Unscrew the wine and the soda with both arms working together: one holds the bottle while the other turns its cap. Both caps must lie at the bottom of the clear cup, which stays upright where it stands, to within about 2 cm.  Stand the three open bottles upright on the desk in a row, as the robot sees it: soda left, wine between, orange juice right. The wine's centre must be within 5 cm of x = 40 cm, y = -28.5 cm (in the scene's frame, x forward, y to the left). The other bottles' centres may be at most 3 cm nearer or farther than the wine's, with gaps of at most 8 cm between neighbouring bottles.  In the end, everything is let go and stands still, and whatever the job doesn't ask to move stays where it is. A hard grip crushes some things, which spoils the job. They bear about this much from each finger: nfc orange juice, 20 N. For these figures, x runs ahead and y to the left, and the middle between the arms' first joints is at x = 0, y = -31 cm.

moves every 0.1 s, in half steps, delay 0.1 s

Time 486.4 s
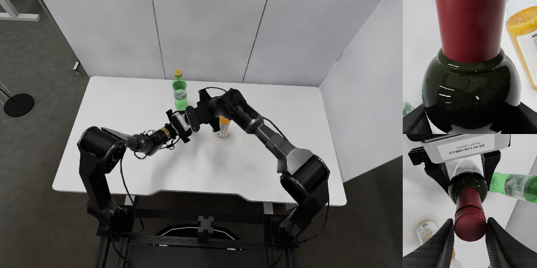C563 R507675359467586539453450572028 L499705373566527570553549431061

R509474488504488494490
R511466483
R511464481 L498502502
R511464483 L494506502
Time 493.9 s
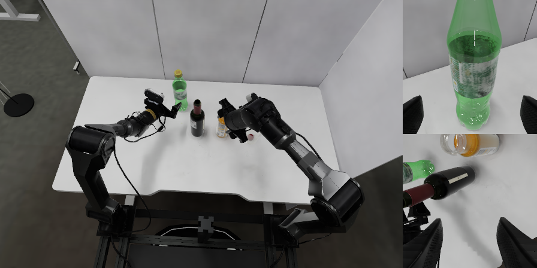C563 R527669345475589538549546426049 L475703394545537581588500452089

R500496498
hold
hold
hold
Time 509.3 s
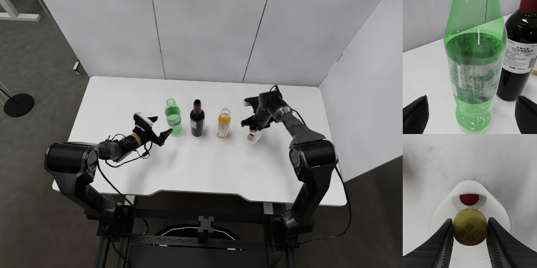C563 R564714366500600505598499520030 L470702361560537571576501435079

R500512502 L497456428
R500506502498500500514 L498476460
R500504500498500500506 L499488480
L500496494
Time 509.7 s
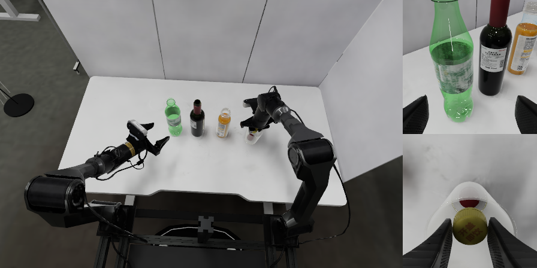C563 R564716366500600504598499520035 L469697352561537570576500435079

L502496498
L502496498
L502496498
L502496498
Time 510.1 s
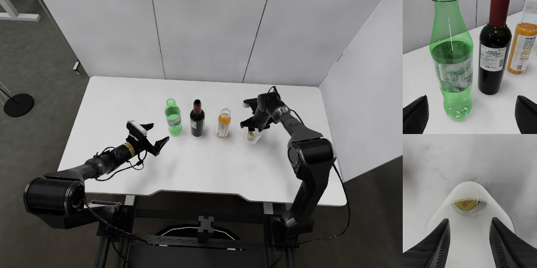C563 R564716366500600504598499520036 L469697352561537570576500435079

hold
hold
R500478500504500502500
R500458500508500502500
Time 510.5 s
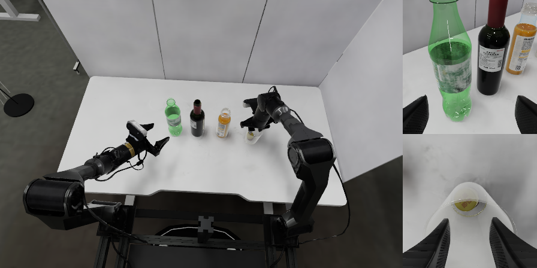C563 R564716366500600504598499520036 L469696352561537570575500434079

R501428488518500505500
R505402476528500507500
R512406449536500508500
R515424431543500510500
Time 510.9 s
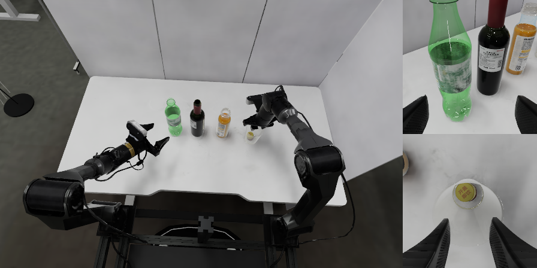C563 R565703362497599516598499520036 L469696352561537570575500434079

R513448437539500510500
R510462451535500510500
R505476476522500507500
R502488490512500503500
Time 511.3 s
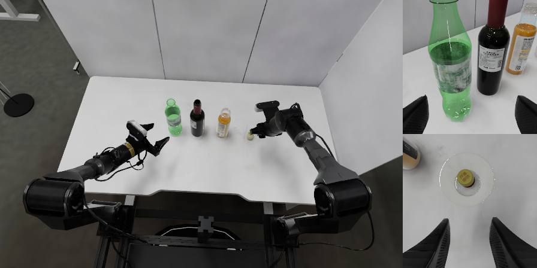C563 R568696353493594533598500520036 L469696352561537570575500434079

R498494498506502502500
R498496500
R496496500
R496496500
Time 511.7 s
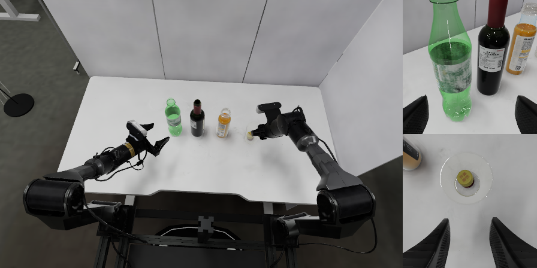C563 R568696352493594534598500520036 L469696352561537570575500434079

R496496500
hold
hold
hold
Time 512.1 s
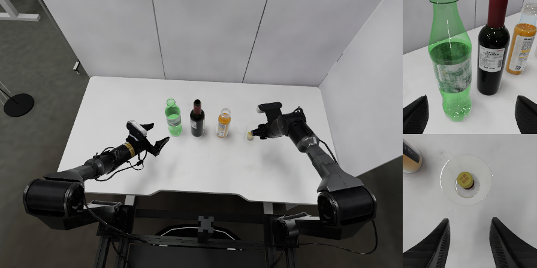C563 R568695353493593536598500519036 L469696352561537570575500434079

hold
hold
hold
hold
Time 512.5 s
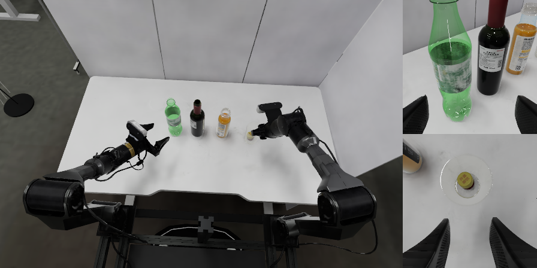C563 R568695352493593536598500519036 L469696352561537570575500434079

hold
hold
hold
hold
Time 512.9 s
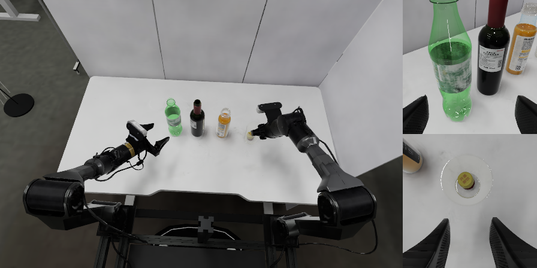C563 R568695352493593536598500519036 L469696352561537570575500434079

hold
hold
hold
hold
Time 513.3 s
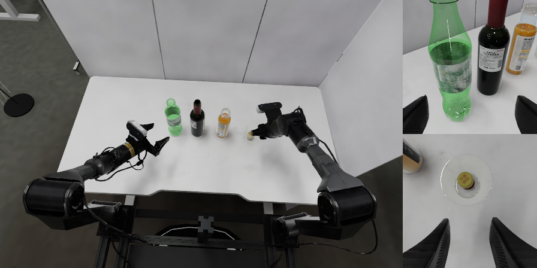C563 R568695352493593536598500519036 L469696352561537570575500434079

done
